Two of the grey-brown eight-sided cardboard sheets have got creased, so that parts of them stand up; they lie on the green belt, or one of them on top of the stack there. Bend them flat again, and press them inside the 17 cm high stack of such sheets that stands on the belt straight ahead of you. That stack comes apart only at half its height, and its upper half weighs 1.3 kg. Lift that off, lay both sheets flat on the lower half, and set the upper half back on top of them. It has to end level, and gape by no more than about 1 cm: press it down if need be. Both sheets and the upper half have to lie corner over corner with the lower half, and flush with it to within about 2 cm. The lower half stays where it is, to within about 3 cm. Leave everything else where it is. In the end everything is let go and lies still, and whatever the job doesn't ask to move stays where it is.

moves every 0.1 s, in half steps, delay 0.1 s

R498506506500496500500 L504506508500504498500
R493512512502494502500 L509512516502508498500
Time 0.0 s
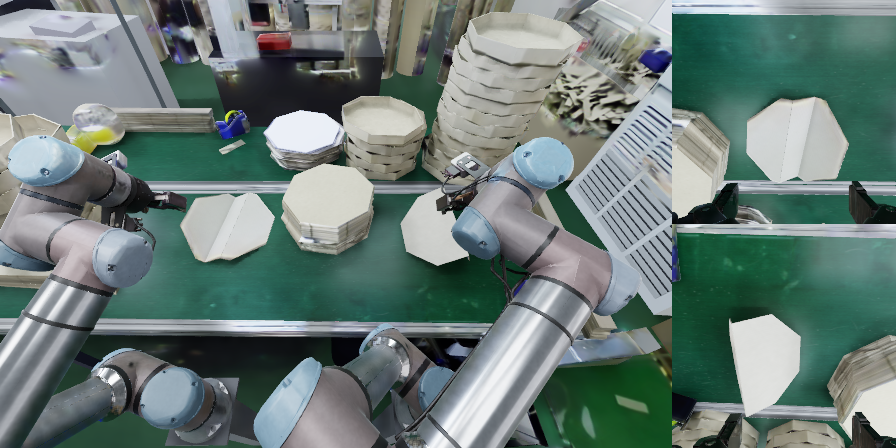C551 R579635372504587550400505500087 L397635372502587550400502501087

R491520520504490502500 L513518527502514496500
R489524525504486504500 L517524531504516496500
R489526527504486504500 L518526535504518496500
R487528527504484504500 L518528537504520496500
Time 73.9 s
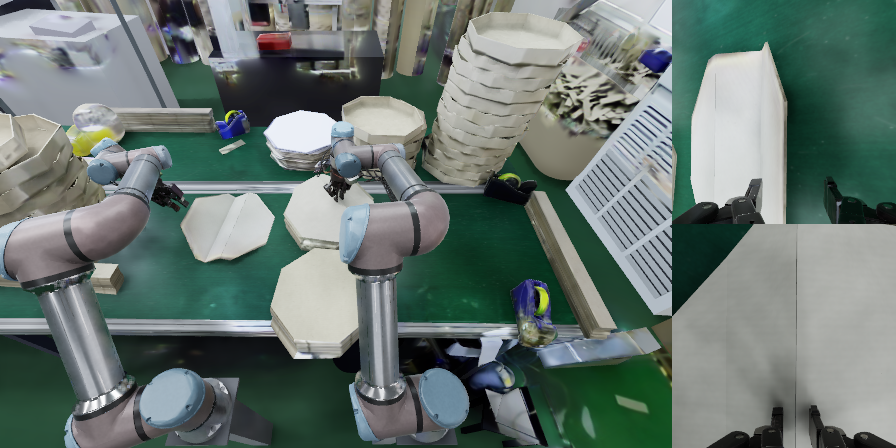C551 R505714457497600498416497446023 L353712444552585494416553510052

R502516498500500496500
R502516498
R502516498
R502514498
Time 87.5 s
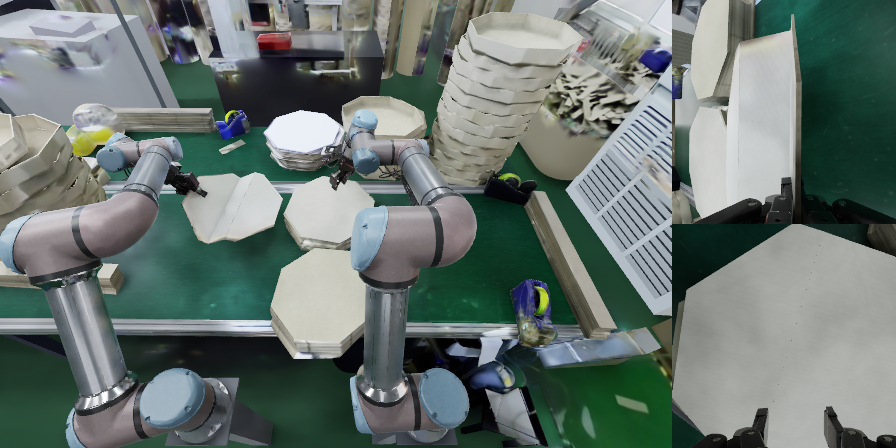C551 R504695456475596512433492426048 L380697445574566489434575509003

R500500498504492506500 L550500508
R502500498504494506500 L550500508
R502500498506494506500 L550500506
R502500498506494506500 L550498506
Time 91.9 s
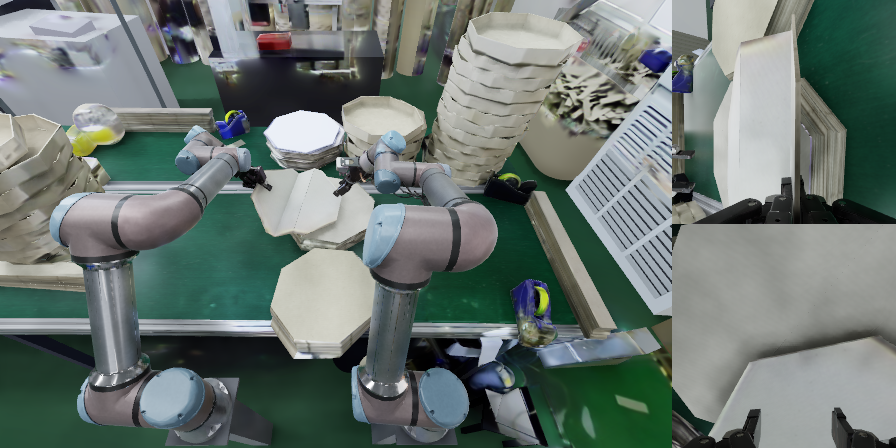C551 R504696453445582517462494408060 L441697454574566486435575512003

R500500498504494506506 L542506506
R500500498504494506506 L542504508
R500500498504494506506 L544504508
R500500498504494506506 L548504508
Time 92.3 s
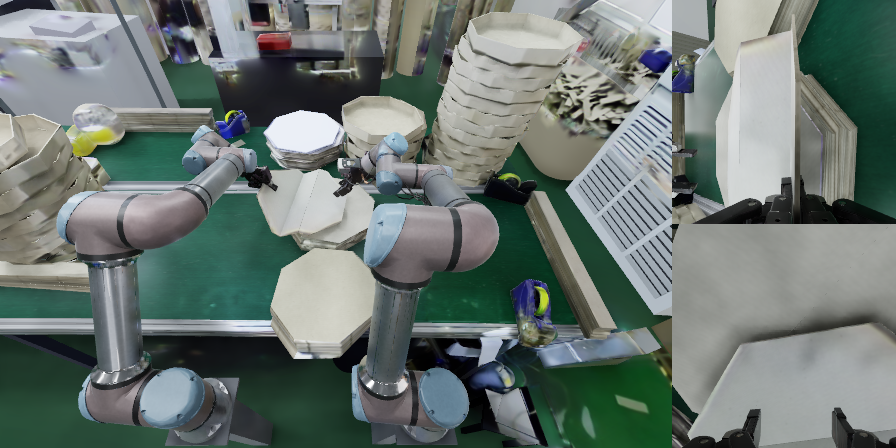C551 R504696452442580517465495406063 L446697454573566485435575512003

R500502498504494506500 L550504508
R500502498504494506500 L550504508
R502502498504494506500 L550504508500502500497
R502502496504492506500 L550504508
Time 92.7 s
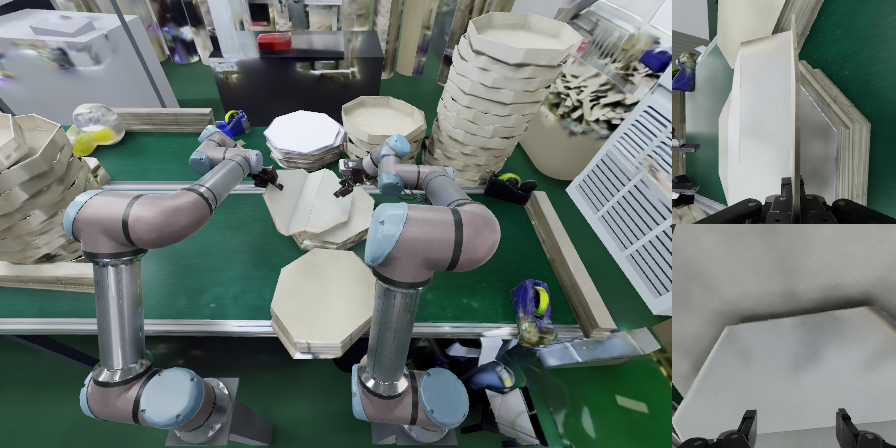C551 R503696452440578517468496405066 L451697455573566485435575512003

R502504498504494504500 L542504506
R500504498504494504500 L542504506
R500506498504494504500 L542506506
R500506498504494506500 L544506508
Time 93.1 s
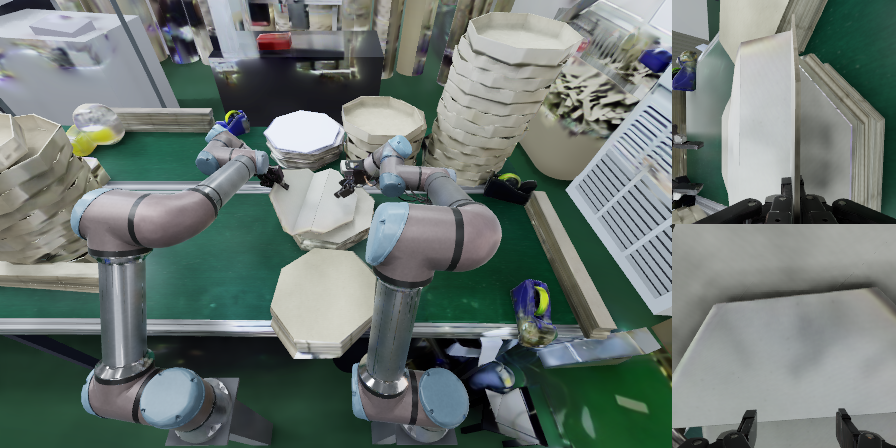C551 R503696452437576517471497404066 L457698456573566484435575513003

R500508498504494506500 L546506508
R500508498504494506500 L546506508
R500506498504494506500 L544506508500502500497
R502506498504494506500 L542506506
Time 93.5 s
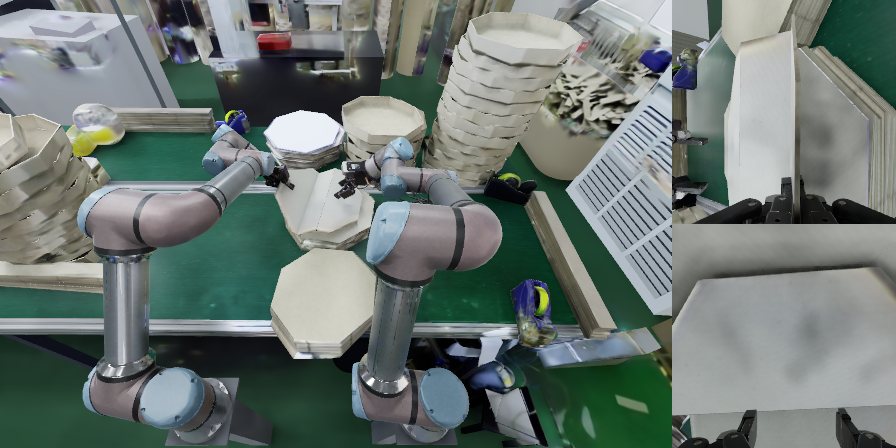C551 R503696451435574517473498404066 L462698457573566484435575513003

R502506498504494504500 L540504506
R502506498502496504500 L536504506
R500512498 L530508505
R500516498500496504500 L526512505
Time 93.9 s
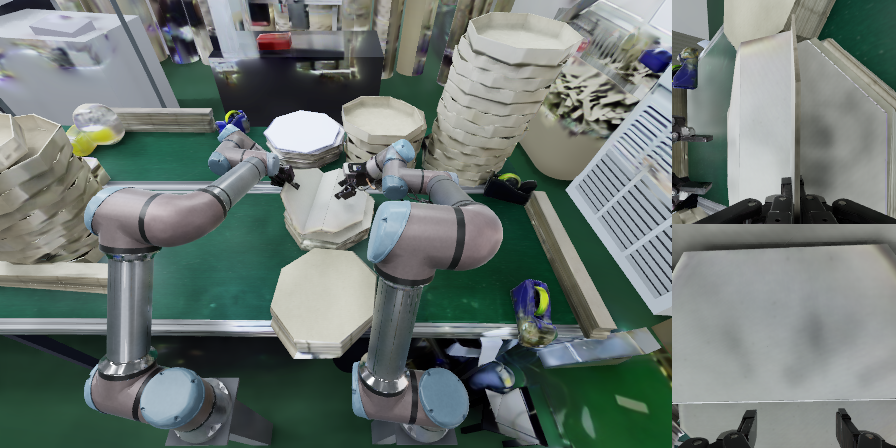C551 R503697451433573516476500403066 L467698457573566484435575514003

R500520498 L522514505
R500520498 L520516505
R502520498502498502500 L516516503
R502520500 L514514503
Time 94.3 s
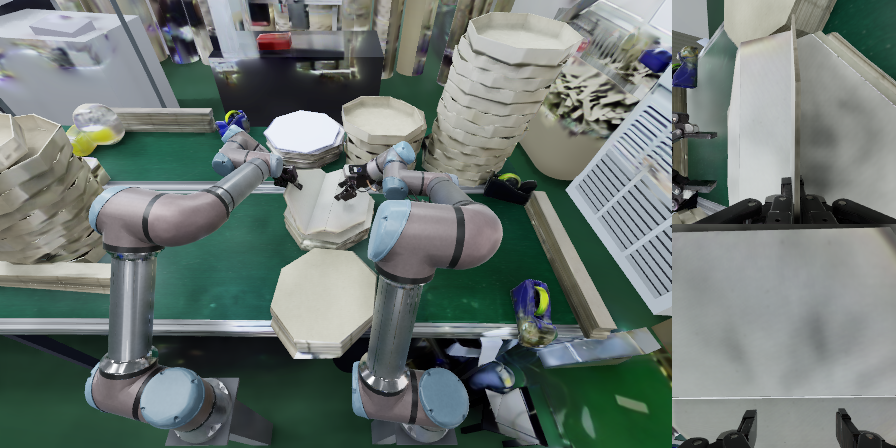C551 R503698451432572516477500403066 L469699458573566484435575514003

R502518500 L514514503
R502518500 L512514503
R502516500 L510514502
R500514500 L508512500
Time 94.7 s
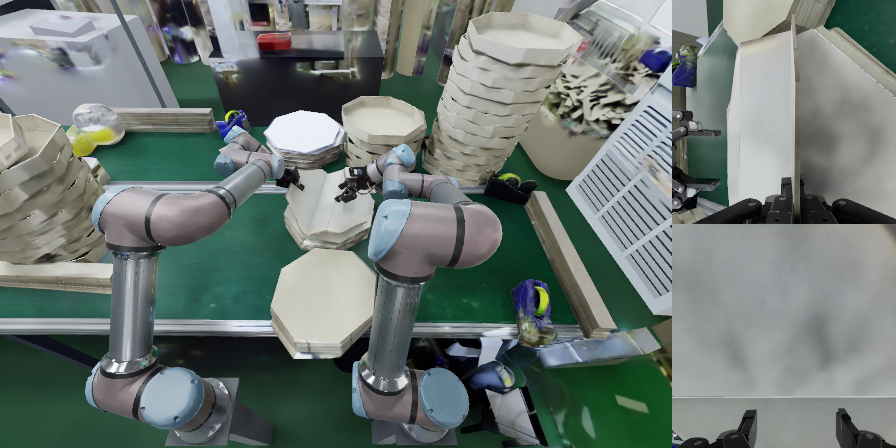C551 R503700450432571516478500402066 L471700458573566484435575514003

R500514500 L504512500
R500512500 L502510500
R500512500 L502512500
R500512500 L502510500
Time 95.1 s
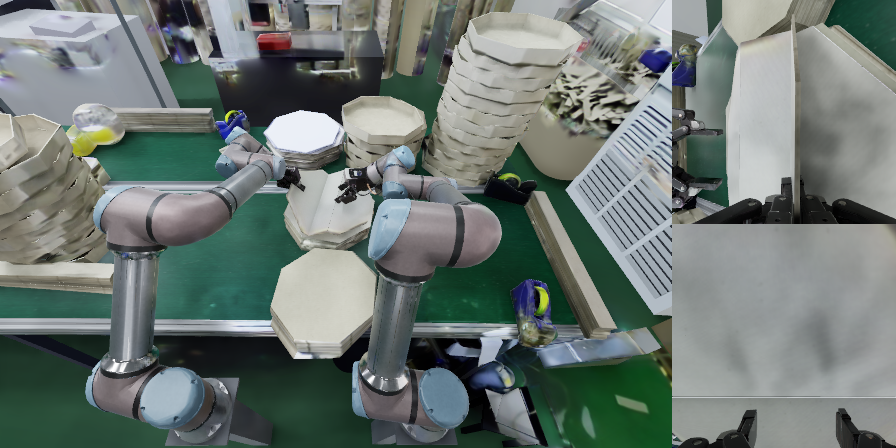C551 R503701450432571516478501402066 L472701458573566484435575514003

R500512500 L502512500
R500512502 L502510500
R500512502 L500512500
R500512500 L500512500
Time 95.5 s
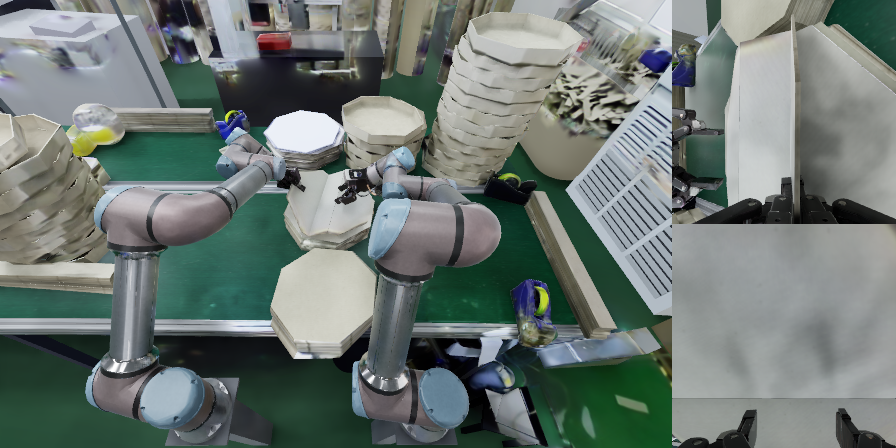C551 R503702450432571516478501402066 L472702458573566484435575514003

R500512500 L500512500
R500512500 L500510500
R500512500 L500510500
R500510500 L500508500
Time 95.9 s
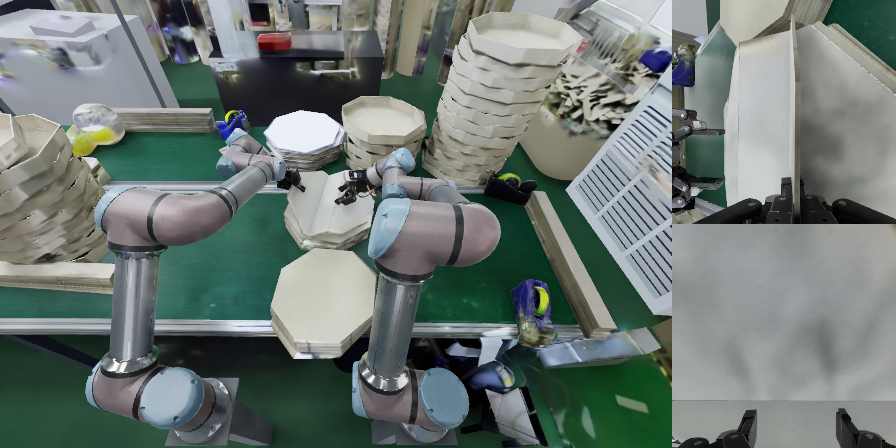C551 R503703450432571516478501402066 L472703458573566484435575514003

R500508500 L500508500
R500506500 L500508500
R500504500 L500506500
L500504500
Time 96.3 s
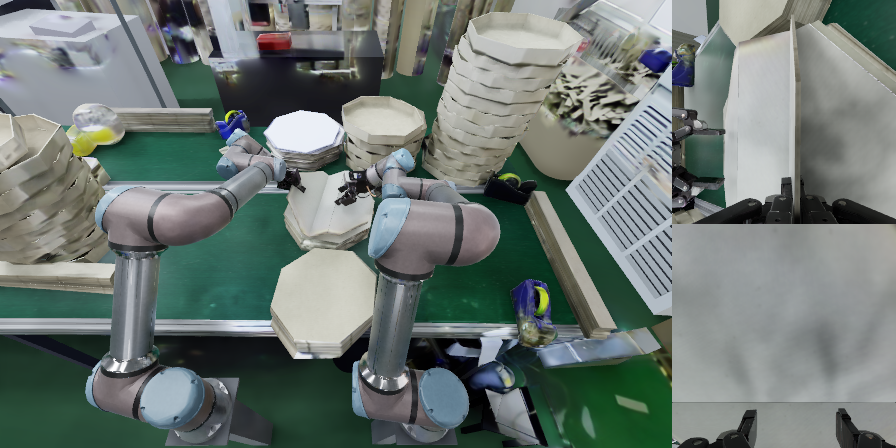C551 R503704450432571516478501402066 L472703458573566484435575514003

hold
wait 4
R502508502
R502514502
R504522502
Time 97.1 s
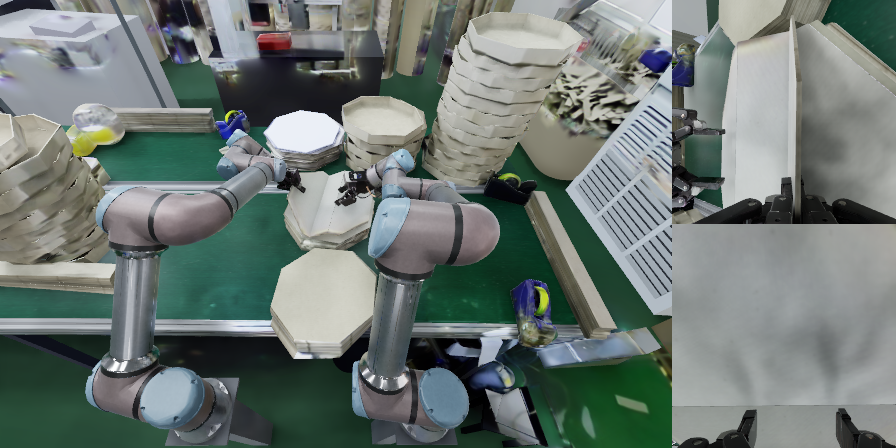C551 R503705450432571516478500403066 L472704458573566484435575514003

R504528502
R506530500
R508530498
R510530498
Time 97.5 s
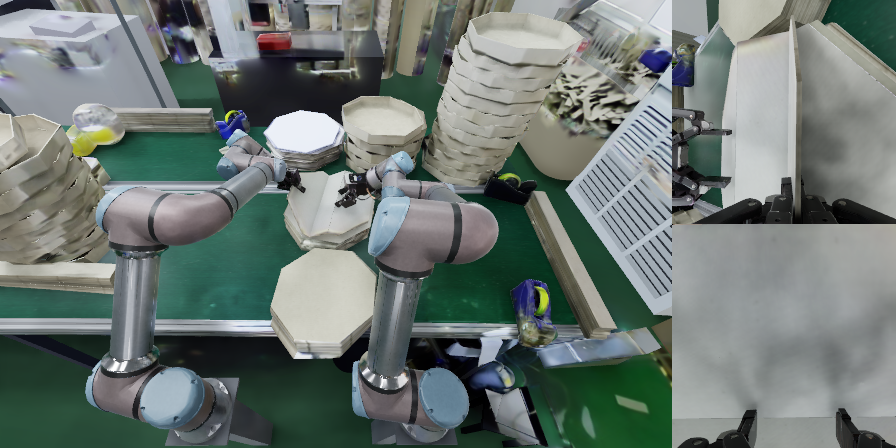C551 R504708451432571516478500403066 L472704458573566484435575514003

R510528498
R510528498
R510530498
R510530498
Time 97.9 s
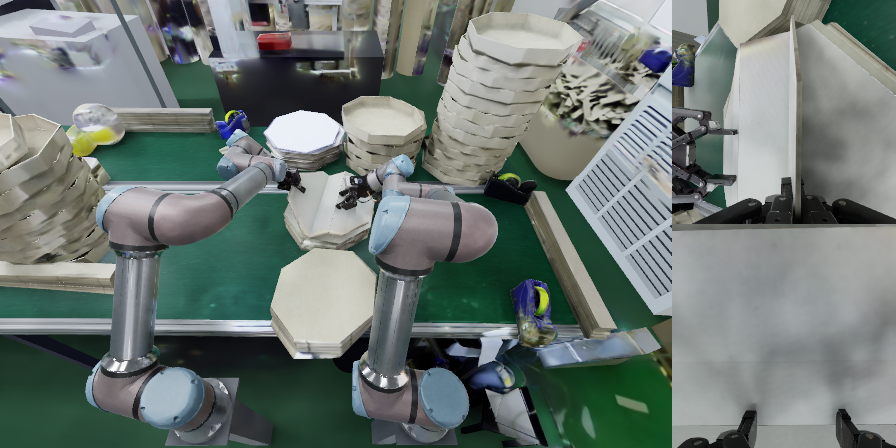C551 R504710451431571516478500403066 L472704458573566484435575514003

R508530498
R506528498 L498502500500502500514
R506526498 L496504500
R504522498 L490512504502502504540
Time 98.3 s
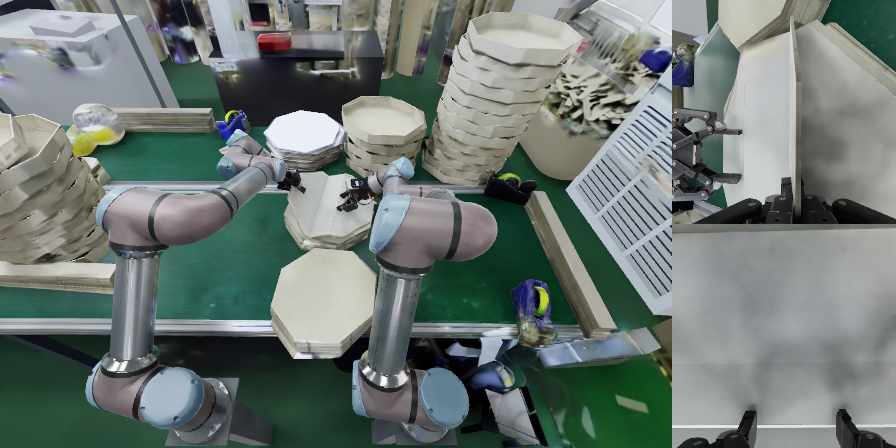C551 R505713451431571516478500403066 L472704458573566484435575514003

R504520496 L482522505502500508540
R502516496 L480522507504500510532
R502512496 L474520509507500524536
R502510498 L470518509508500538522
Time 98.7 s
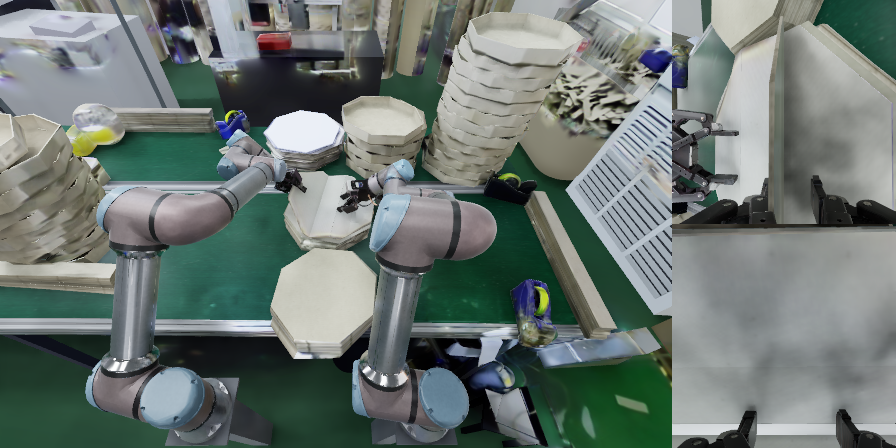C551 R506715451431571516478501403066 L470706458571568483433573514037

R500508498 L468514508512500551518
R502508498 L466508508513500559516
R502508498 L463506510515500563516
R502508498 L461504510517500565515
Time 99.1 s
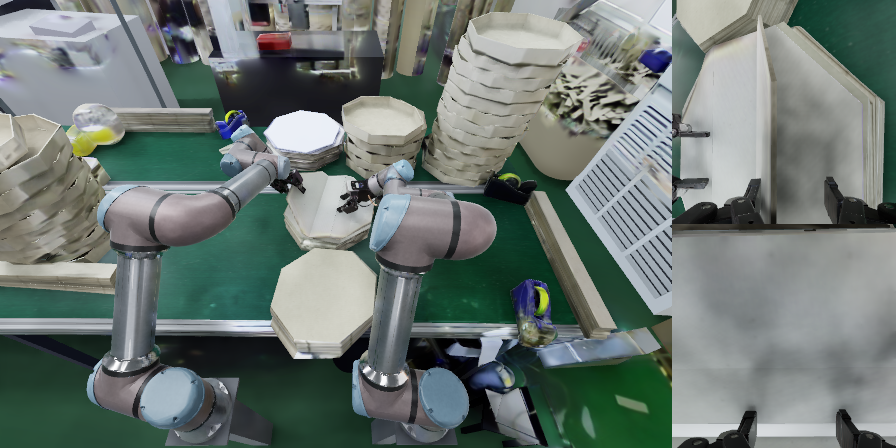C551 R506715451431571516478501403066 L466709459557581486421558517057

R502506498 L461502512517500567516
R502506498 L459502512517500567514
R502506498 L459500512517500567516
R502506498 L459500512517500567515
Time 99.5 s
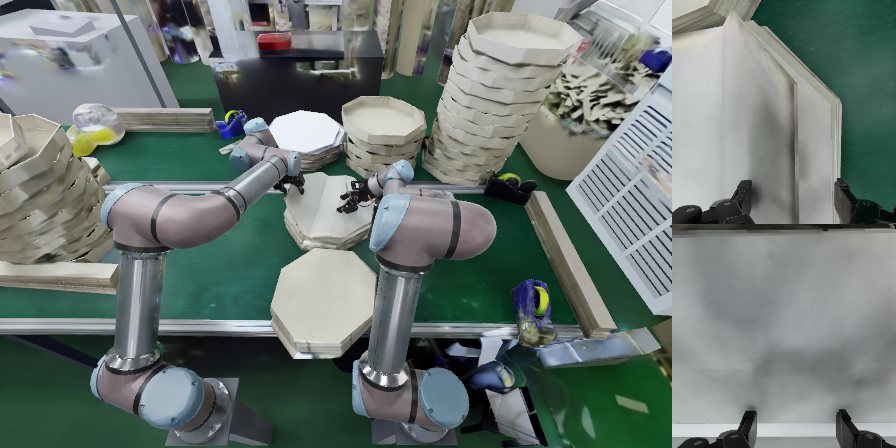C551 R506715451431571516478500403066 L462710460532594491408533521071

R502506498 L470498509514500551509
R502506498 L480504507510500541512
R502506498 L492508504509500530506
R502506498 L498512502507500524500
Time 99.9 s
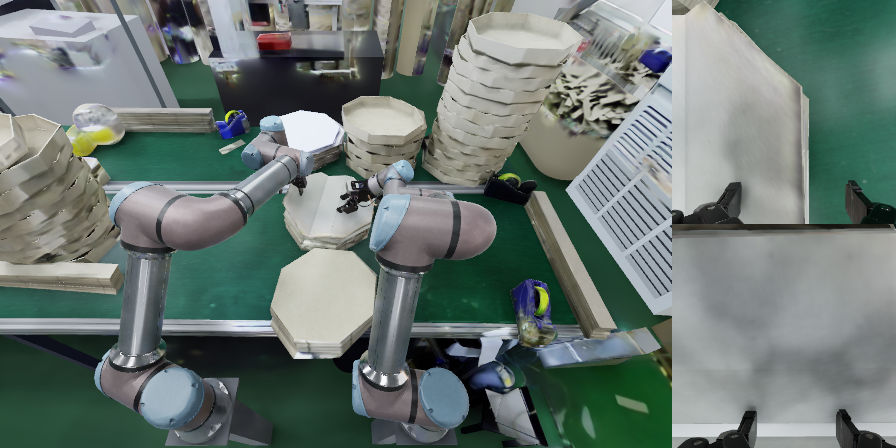C551 R506715451431571516478500403066 L458711461509600497403510522083

R502506498 L502512502505500518500
R502506498 L504516500503500512500
R502506498 L502518498502500508500
R502506498 L502520498
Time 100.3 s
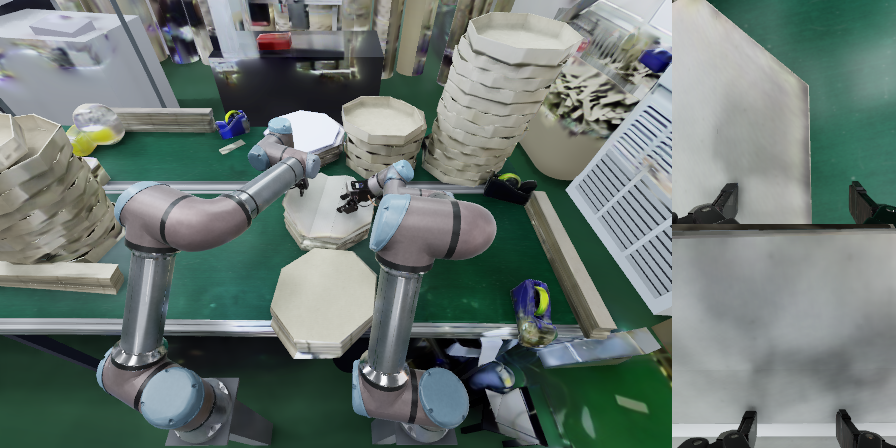C551 R506715451431571516478500403066 L458712461501600499402501522087

R502506498 L502520498
R502506498 L502518500
R502506498 L502516500
R502506498 L502516500
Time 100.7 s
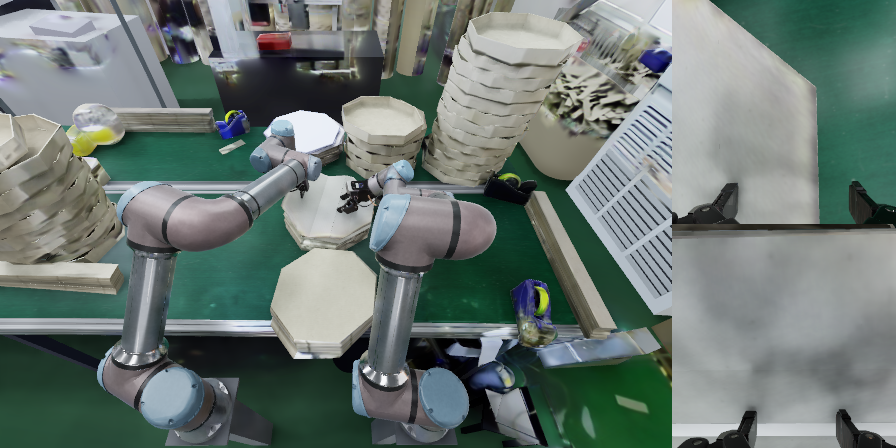C551 R506715451431571516478500403066 L458714461499600500403499522087

R502506498 L502514500
R502506498 L502514498
R502506498 L502512498
R502506498 L502512498
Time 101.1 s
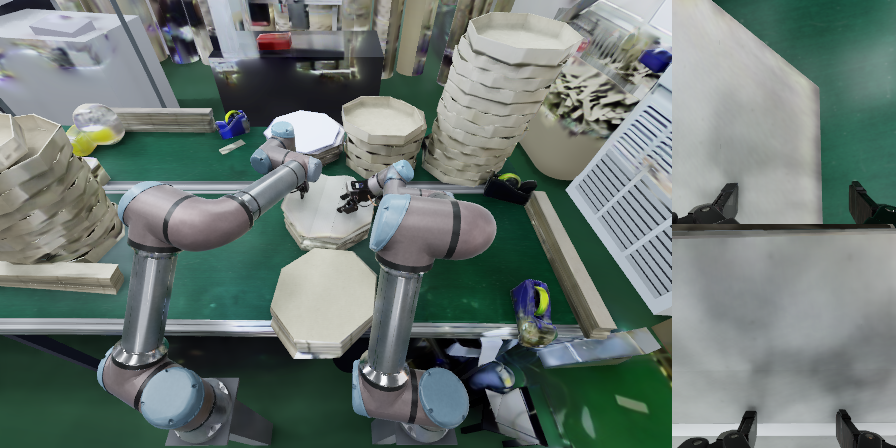C551 R506715451431571516478500403066 L458716461499600500403499522087

R502506498 L502512498
R502506498 L502512498
R502506498 L502512498
R502506498 L502512500
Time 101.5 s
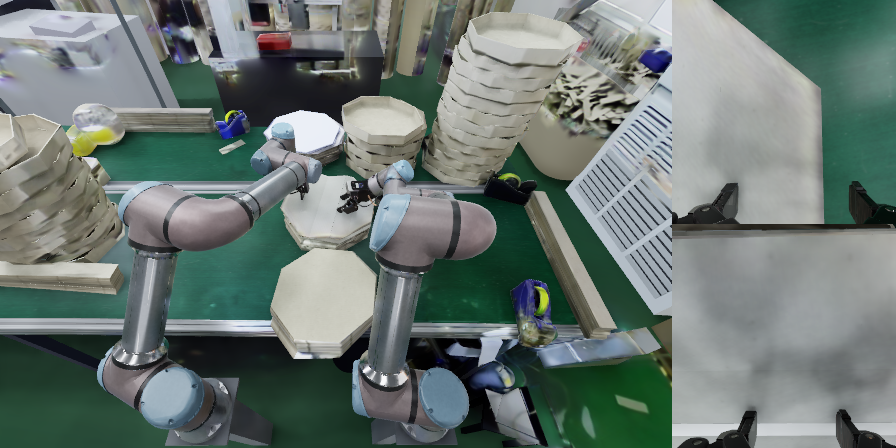C551 R506715451431571516478500403066 L458717461499600500403499522087

R502506498 L502510500
R502506498 L502510500
R502506498 L502510500
R502506498 L502510500
